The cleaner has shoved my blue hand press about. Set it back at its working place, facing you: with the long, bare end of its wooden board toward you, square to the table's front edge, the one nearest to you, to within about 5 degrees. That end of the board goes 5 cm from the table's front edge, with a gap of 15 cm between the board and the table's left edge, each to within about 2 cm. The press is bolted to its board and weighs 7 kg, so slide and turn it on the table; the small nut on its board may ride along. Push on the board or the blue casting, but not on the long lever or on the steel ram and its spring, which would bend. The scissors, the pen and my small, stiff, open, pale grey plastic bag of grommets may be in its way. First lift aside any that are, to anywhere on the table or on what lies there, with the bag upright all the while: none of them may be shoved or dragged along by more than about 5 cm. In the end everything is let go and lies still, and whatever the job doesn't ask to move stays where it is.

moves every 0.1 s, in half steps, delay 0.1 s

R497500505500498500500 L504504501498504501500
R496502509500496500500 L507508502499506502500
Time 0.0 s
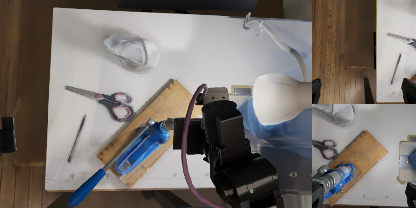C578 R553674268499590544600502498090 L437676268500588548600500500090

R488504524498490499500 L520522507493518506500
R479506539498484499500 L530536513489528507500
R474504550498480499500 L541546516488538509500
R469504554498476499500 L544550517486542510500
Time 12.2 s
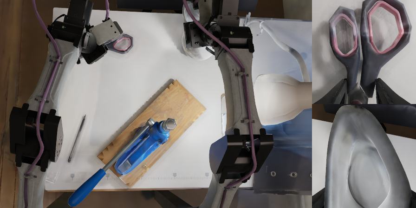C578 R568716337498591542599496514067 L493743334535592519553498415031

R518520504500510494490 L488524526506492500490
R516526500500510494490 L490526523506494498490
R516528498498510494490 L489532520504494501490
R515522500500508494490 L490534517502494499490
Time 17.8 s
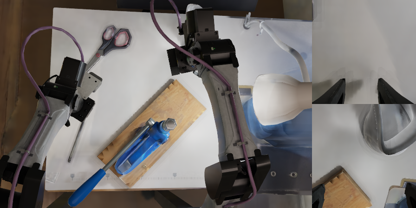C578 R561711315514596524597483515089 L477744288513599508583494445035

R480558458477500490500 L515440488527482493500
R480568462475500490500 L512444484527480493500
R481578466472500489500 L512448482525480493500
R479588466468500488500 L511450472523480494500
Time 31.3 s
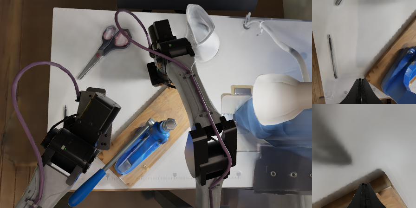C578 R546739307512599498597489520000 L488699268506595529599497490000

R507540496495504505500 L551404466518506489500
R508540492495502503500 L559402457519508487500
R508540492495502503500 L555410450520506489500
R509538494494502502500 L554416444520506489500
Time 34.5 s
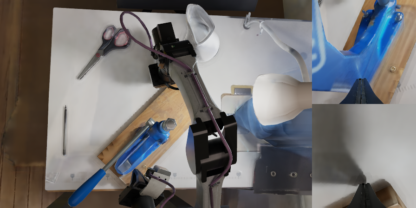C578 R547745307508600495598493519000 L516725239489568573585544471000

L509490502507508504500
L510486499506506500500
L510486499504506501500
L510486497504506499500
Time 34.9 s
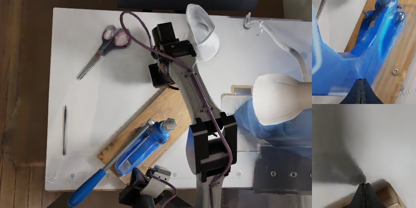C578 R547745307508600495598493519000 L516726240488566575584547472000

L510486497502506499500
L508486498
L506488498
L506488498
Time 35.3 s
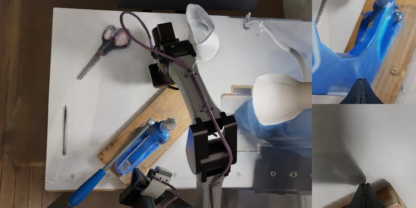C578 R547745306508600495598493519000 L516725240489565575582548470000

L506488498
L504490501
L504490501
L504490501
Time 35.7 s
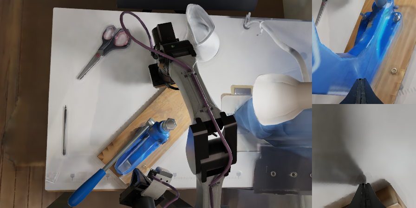C578 R547745306508600495598493519000 L517725240490565575582548470000

L504494501
hold
hold
hold
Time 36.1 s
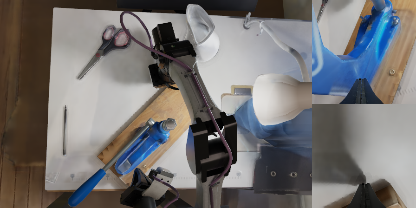C578 R547745306508600495598493519000 L517724240491565576583547470000

hold
R503500497 L495500503
R505500495 L491500506
R514504482495500497500 L479498514503498505500
R523506469492502494500 L464498522504498509500
R537508451482502488500 L446498531509494518500
R546508438477502485500 L433498534511494526500
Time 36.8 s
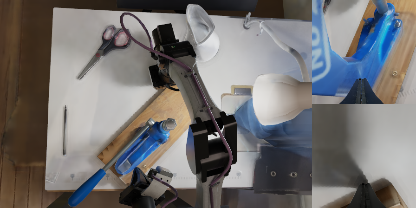C578 R547746305508599494598493519000 L517723240491564576583547470000

R557504425470502479500 L432494533514494529500
R567506408462502475500 L422490535516494535500
R570504405459502471500 L419490536517492535500
R573504402459502470500 L413490540520490536500
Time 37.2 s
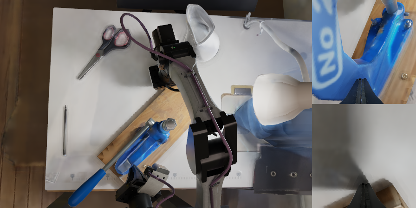C578 R547746305508599493598493519000 L514722242489563577582549471000

R573502400456502466500 L412490542524490535500
R575502399455502464500 L410490544526490535500
R576502397455502462500 L407490547528488536500
R578500397452504461500 L403490548531488537500
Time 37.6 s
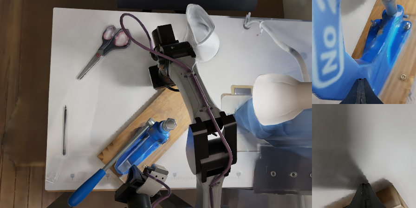C578 R547746305509599494598492519000 L514722242492563577584546471000

R580500394452504459500 L400490551531486539500
R580498394449504458500 L396488552534486541500
R581498392449504458500 L395488555534486543500
R582498389449504458500 L393488555534484543500
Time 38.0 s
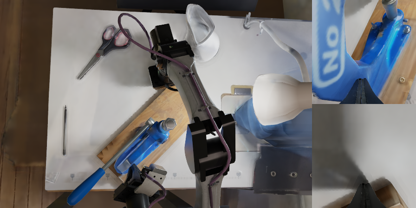C578 R548746305512599493598489518000 L514722243494560579586544473000

R582496387449504458500 L391488556534484543500
R581496385447504458500 L389488558534482543500
R581496383447504458500 L387488559534482543500
R580496381446504459500 L387488559534482543500
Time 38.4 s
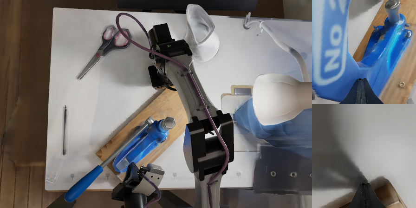C578 R548746305516598493597485517000 L513722244496557582587542476000

R582496379446504459500 L385488559535480545500
R579496378444504459500 L385488557535480545500
R581496375442504460500 L387486557535480545500
R576496374442504462500 L390486554533480545500
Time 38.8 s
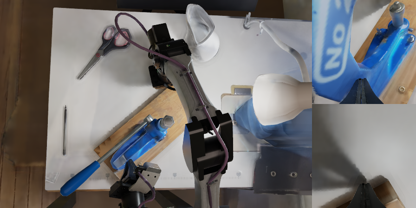C578 R550745305520598493597482516000 L511723246496553585589541479000

R574498375441502464500 L393486549529482546500
R574498373441502466500 L396486546526482545500
R573498371441502464500 L395488549528480542500
R573498371441502466500 L396488546526480543500
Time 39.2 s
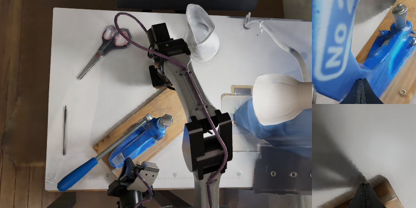C578 R550745306522597493597480515000 L510722247496551586589541480000

R573498371441502466500 L396488546526480545500
R571498371439502466500 L398488544524480545500
R571500371440502468500 L398488544524480543500
R571498371440502468500 L398488544524480543500
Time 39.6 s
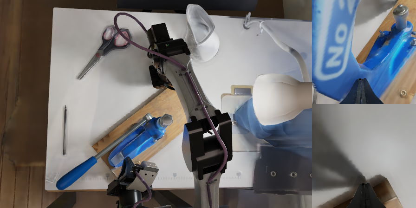C578 R550745306522597493597479515000 L510722248496550587589542480000

R571498371440502468500 L398488544524480543500
R571498371440504468500 L400488543524480543500
R571500371440504468500 L399488541524478543500
R569500372440502468500 L399488541524478543500
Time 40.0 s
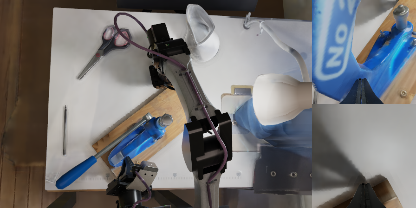C578 R550745306523597493597479515000 L510722248496550587589542480000

R571500371440502468500 L399488541524480543500
R571500371440502468500 L399488541524480543500
R571500371440502468500 L399488541524480543500
R569500372440502468500 L399488541524478543500
R500500500500500500500 L500500500500500500500
hold
R503500497 L497500503
R503500495 L495500503
R508500498497492497500 L494504502501496510500
R510500499498484492500 L491508498498494517500
R515500502497472488500 L490516492494492533500
R520498505498464484500 L484530486491490544500
R520498505498470484500 L477536483491488552500
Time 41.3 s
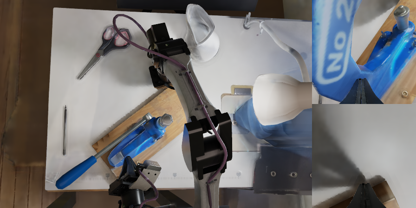C578 R551745306524597493595478522000 L511721248490550586586548482000

R518500504499478488500 L471538477490488554500
R514500498499488490500 L468532480490488546500
R512502497500492492500 L469526483491490537500
R515502488498496492500 L465518493493492527500
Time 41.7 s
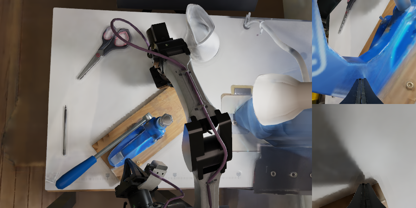C578 R553744307528596495592475531000 L511724246476548584574566483000

R518504481496496493500 L466516497493494520500
R527504462487498489500 L460512504497494519500
R538502440477500485500 L453510510499492521500
R548498423468500482500 L444504517500492525500
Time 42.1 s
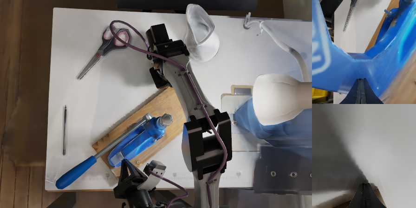C578 R553746308529596497591473533000 L509723246472547583569570484000

R555498405459502478500 L437500521504492530500
R558498398455502477500 L432498524504492530500
R562498392452504474500 L427498528506492531500
R564496390452504474500 L425498530508492531500
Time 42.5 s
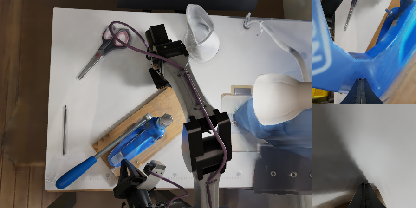C578 R553746308530595498590473533000 L509723246472547583569570484000

R565496387449504472500 L422498533510492530500
R565496387449504470500 L419498536512492530500
R567496385446504469500 L417498539512492530500
R567496385446504469500 L417498539512492530500
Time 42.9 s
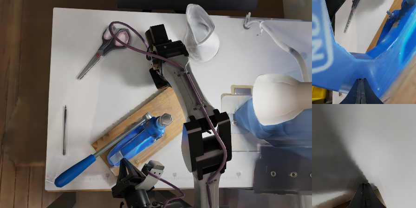C578 R553746308531595498590472533000 L508723247474546585571569485000

R566496383446506469500 L415500539512490530500
R566496383444506469500 L416500541512490530500
R566496381444506469500 L416500541512490530500
R565496379442508470500 L416500541512490530500
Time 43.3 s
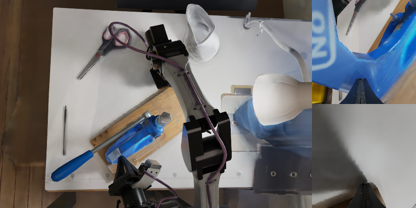C578 R554745308533594497589470533000 L506723248475543587573568487000

R563496380442508470500 L417500539512490530500
R563496378442508470500 L419498538512490530500
R563496378443508472500 L419498538512490528500
R562496376441508472500 L421498538513490526500
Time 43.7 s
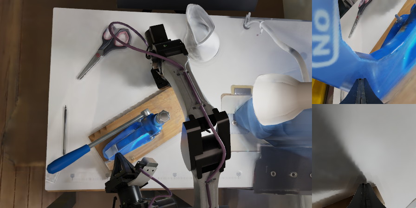C578 R555745307536593496589467533000 L504723250476539589573567490000

R560496376441508472500 L421498539513488526500
R560498374441508472500 L423498539513488526500
R560498374439508473500 L423498539515488525500
R559498373439508475500 L425498536514490523500
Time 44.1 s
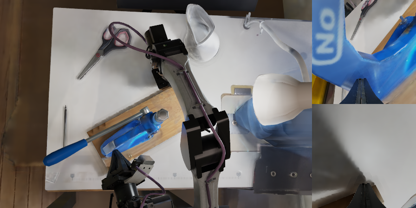C578 R556745307538592495588465532000 L502723253477537590574567492000

R559498371438506475500 L425498536514488521500
R556498369438506475500 L425498536514488521500
R558498367436508476500 L425496538516486521500
R557500365436508476500 L427498538516486521500
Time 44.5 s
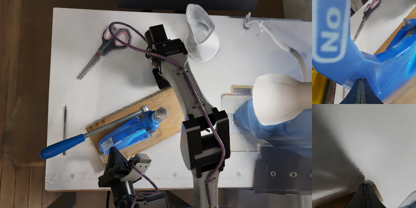C578 R557744307540591494588463531000 L501723254479534592575566493000

R557500363434506476500 L429498537515486519500
R555500363434506478500 L432498533513484519500
R553500364434506478500 L435498528511484518500
R554500361432506479500 L433498530513484517500
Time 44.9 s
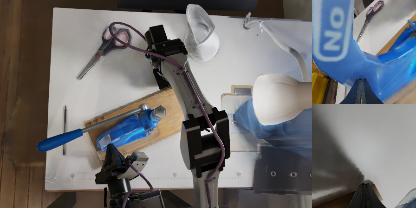C578 R558744306542591494587462530000 L499723256480531593575566494000

R554500361432506479500 L435498528510484516500
R552500362432506479500 L437498527510482516500
R552502362432506479500 L438498525508482516500
R550502362433506481500 L440500522508482516500
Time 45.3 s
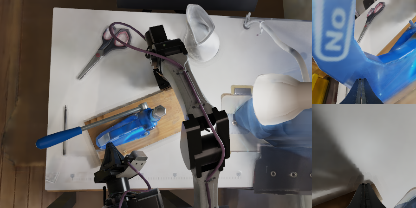C578 R558744306542590494587461530000 L499722257481530593575566494000

R550502362433506481500 L440500522508482516500
R550502362433506481500 L440500522508482516500
R550502362433506481500 L440500522508482516500
R550502362433506481500 L440500522508482516500
R550502362433506481500 L440500522508482516500
R550502362433506481500 L440500522508482516500
R550502362433506481500 L440500522508482516500
R550502362433506481500 L440500522508482516500
R550502362433506481500 L440500522508482516500
R500500500500500500500 L500500500500500500500
hold
R501500496
R503500495 L497500503
R503500495 L499502498497500495500
R503500495 L502504491493504487500
R503500495 L510508483486508477500
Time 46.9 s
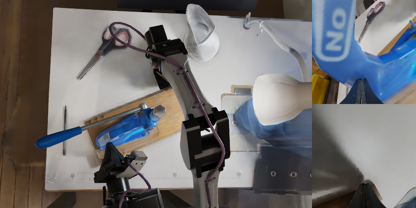C578 R558744306542590494587461530000 L499722257481530593575566494000

R503500495 L516520473477514467500
R503500495 L520534468469518463500
R503500495 L526542466466522459500
R503500495 L533544467463524456500
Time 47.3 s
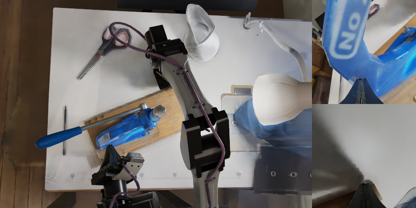C578 R558744306542590494587461530000 L499721255489539592584553487000

R503500495 L537546467463524456500
R503502495 L542546470463524454500
R503500495 L544546472465526453500
R503500495 L539550477465524453500
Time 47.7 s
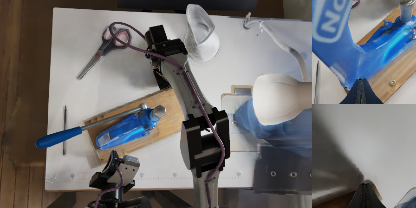C578 R558744306542590494587461530000 L501726252507552585591532473000

R503500495 L540550481467524455500
R503500495 L540548487473522462500
R503500495 L539544490481520468500
R501500496 L537536492487516473500
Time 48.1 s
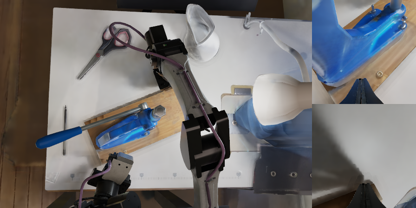C578 R558744306542590494587461530000 L503733251521560577593513465000

R501502496 L531528492489514482500
R503502495 L526524495492512486500
R501500496 L522522496495510489500
R501500496 L515528496496508493500
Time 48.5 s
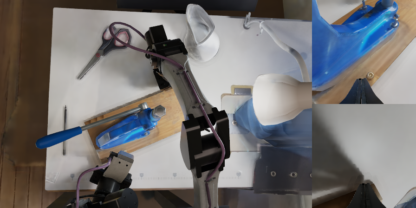C578 R558744306542590494587461530000 L506736251528561574592505461000

R501500496 L512530497495508495500
R501500496 L512528497497506495500
R501500496 L509524496497506495500
R501500498 L509522494497506495500
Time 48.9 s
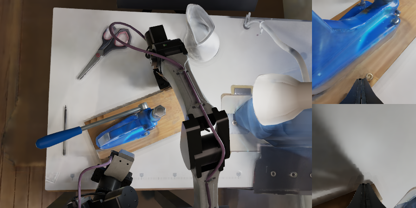C578 R558744306542590494587461530000 L507739252528561574592504461000

R501500498 L509516494497506495500
L509514494495506495500
L506514492495506495500
L506514492495506495500
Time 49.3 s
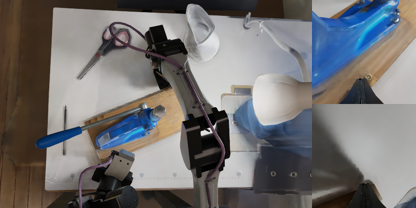C578 R558744306542590494587461530000 L507740252529560574592504461000

L506514492495506497500
L504514493495506497500
L503510495
L501506496
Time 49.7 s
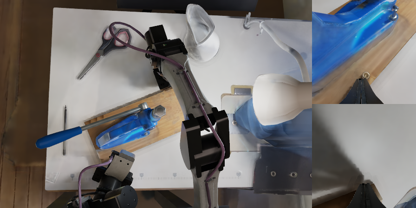C578 R558744306542590494587461530000 L508741251531561573591502460000

L499506496
L499506496
L497506497
L497506497
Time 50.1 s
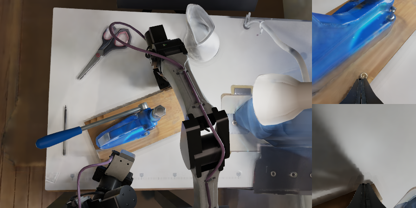C578 R558744306542590493587461530000 L508741251533561572591500459000

L495506497
L495506497
L495506497
L495506497
L496506499
R500502500496494501500 L498504499
R501500502494488500500 L500502500
R499500504488476501500 L502500506
R498500509484466502500 L506498509
R497500511480458503500 L510498516
R495500514479452506500 L512496522
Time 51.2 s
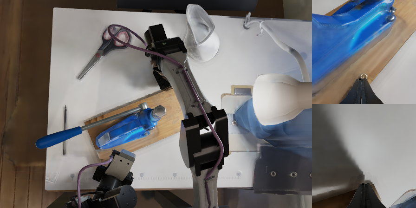C578 R558744306543590492584464541000 L508741252533561572591501459000

R495500514481452505500 L512496524
R496500516483452507500 L514496523
R496500518483452507500 L513496519
R496500518481450507500 L512496515
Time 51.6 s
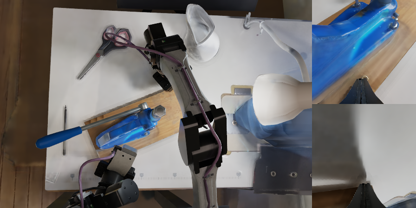C578 R558744307543590490573472563000 L509741255532561573591501459000

R496502518484450508500 L507490504
R494502518484452508500 L503484495
R494500518486450510500 L500476484500490506500
R496500518484450510500 L497466472501480510500
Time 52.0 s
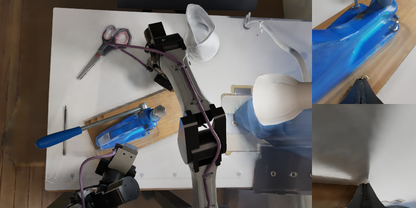C578 R558744307544589489559481578000 L510741256532561572591501459000

R496500518486450510500 L493464465502468516500
R496500518486452510500 L483462467507458517500
R496500518486452510500 L469464475513448517500
R498500515486450510500 L456472476518442520500
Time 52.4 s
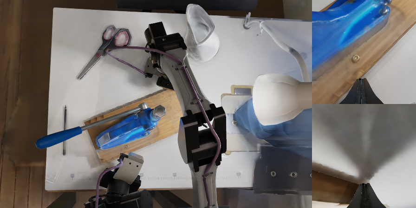C578 R558745308543590488537494593000 L510739247518568571593511466000

R498500515486450510500 L447484479521442523500
R497500513486450510500 L446486483525444522500
R499500511489454511500 L447488493529448517500
R499500511490458511500 L454488500531454515500
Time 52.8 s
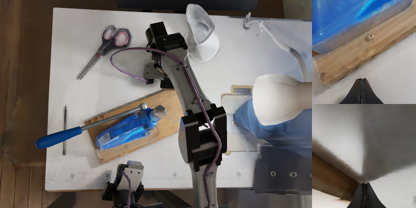C578 R558745308543590488516506599000 L505741241491566574596526489000

R498500509492464510500 L464486503532462510500
R496494509498474509500 L481476507526476504500
R496494509500482508500 L490474509525484500500
R496492509504488507500 L499476513523490500500
